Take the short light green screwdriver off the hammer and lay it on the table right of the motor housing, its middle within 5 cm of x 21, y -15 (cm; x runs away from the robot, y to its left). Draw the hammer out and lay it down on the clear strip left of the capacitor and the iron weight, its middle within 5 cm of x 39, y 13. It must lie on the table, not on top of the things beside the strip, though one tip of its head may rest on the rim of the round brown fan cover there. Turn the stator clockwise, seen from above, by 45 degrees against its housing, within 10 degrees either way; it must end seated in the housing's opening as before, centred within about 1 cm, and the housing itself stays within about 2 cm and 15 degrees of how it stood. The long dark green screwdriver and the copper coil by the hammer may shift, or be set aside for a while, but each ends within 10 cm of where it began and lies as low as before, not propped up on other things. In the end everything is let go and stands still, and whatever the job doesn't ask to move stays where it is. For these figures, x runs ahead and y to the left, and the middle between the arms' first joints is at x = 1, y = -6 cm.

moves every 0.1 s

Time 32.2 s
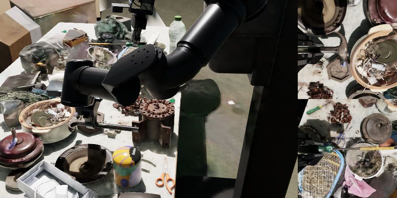C531 R485636602483598497479500598022e552561646 L453667485496596527516474595018e506584421

L507540500e499509510
L505517500e500504505
L502504500
hold
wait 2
L499506501
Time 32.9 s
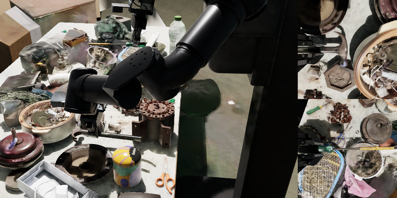C531 R485636602483598497479500598022e552561646 L454674484497596527517474595018e506587423

L499512500
L501515500
L501513499
L501511500
L501509500
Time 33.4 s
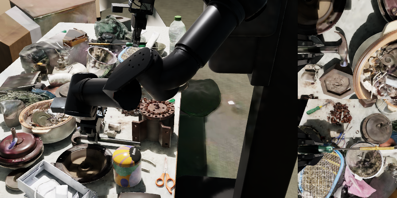C531 R485636602483598497479500598022e552561646 L453680484497596527517474595018e506588426

L502508500
L501507500
L501505500500500500514
L501502500500500500512
L502501500500500499510
